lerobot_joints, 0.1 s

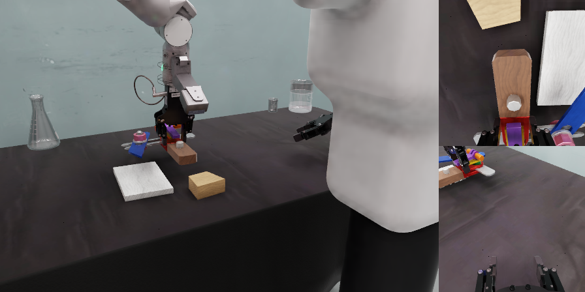R joints 34 78 -79 -119 55 -3 -5, 397 -151 71, 62 62 -47, 70 -71 0, 54. L joints -102 27 126 -80 20 -36 -46, 503 146 70, 17 0 -98, 6 100 1, 42. Camera -321 454 366, 83 -44 -34, -46 -89 0
{"right_j1.pos": 34.3, "right_j2.pos": 78.0, "right_j3.pos": -78.9, "right_j4.pos": -118.9, "right_j5.pos": 55.3, "right_j6.pos": -2.7, "right_j7.pos": -4.9, "right_grip.pos": 75, "left_j1.pos": -101.6, "left_j2.pos": 26.9, "left_j3.pos": 126.3, "left_j4.pos": -79.7, "left_j5.pos": 19.7, "left_j6.pos": -35.6, "left_j7.pos": -46.4, "left_grip.pos": 58}

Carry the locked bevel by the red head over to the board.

{"right_j1.pos": 34.3, "right_j2.pos": 78.0, "right_j3.pos": -78.9, "right_j4.pos": -118.9, "right_j5.pos": 55.3, "right_j6.pos": -2.7, "right_j7.pos": -4.9, "right_grip.pos": 76, "left_j1.pos": -100.6, "left_j2.pos": 27.6, "left_j3.pos": 126.0, "left_j4.pos": -78.9, "left_j5.pos": 21.6, "left_j6.pos": -36.6, "left_j7.pos": -45.3, "left_grip.pos": 0}
